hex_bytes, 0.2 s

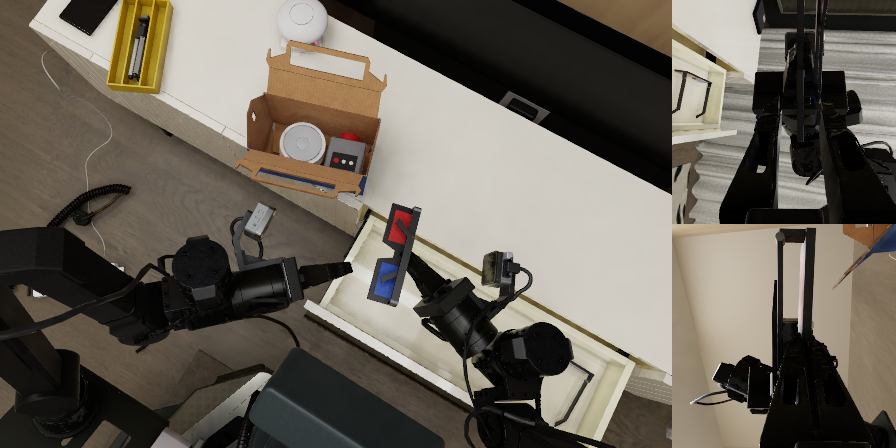R 88 628 71, -65 -5 76, -13 99 -4, 5. L 13 618 52, 96 17 23, 17 -98 2, 23. Camera 869, 0 98 18, 100 0 0

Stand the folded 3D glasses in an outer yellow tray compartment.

800800800800800800FFF7E87F789F7F48217CBC32
